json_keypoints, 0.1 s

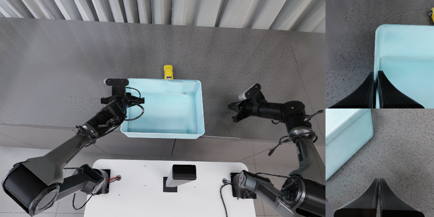R 284 -240 90, 44 53 -72, 66 -74 -14, 0. L 316 192 94, 67 3 -74, 4 -100 0, 5. Camera -36 33 751, 42 1 -91, 2 -100 0
{"right": {"points": [231.2, -303.8, 177.2, 277.5, -232.8, 91.7, 290.7, -247.5, 88.9]}, "left": {"points": [235.7, 188.8, 183.1, 316.7, 179.7, 94.2, 315.8, 204.4, 94.2]}}

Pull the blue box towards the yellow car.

{"right": {"points": [235.6, -299.9, 167.6, 277.3, -220.8, 86.9, 290.3, -235.2, 82.1]}, "left": {"points": [240.8, 182.5, 181.3, 321.6, 173.3, 92.4, 321.2, 193.3, 92.2]}}
